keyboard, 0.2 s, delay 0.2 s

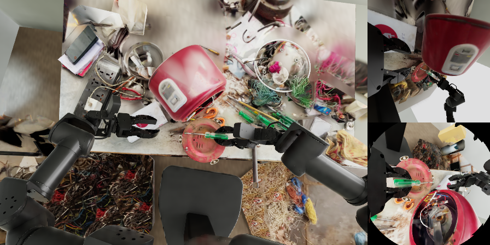R 142 877 93, -65 75 9, 15 0 99, 23. L -118 873 131, 89 46 1, 27 -49 -83, 49. Camera 975, 0 99 17, 100 0 0

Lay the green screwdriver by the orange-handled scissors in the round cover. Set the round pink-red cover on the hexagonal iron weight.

R> f11 w2 x23 L> a10 f2 w14 i4 e6 j4 z7
